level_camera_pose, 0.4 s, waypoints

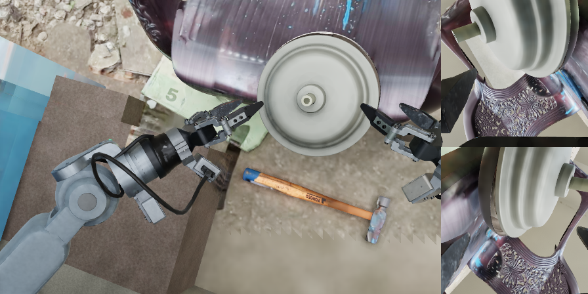R 44 765 131, -66 37 65, -57 -81 -12, 101. L -152 772 147, 80 31 51, -48 85 23, 101. Camera 1071, -25 96 9, 97 26 0
R511691283434537565443419488101 L462693287580531551452585523101

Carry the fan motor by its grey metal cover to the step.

R502698288433538564443418490101 L471699291580534550451585520101
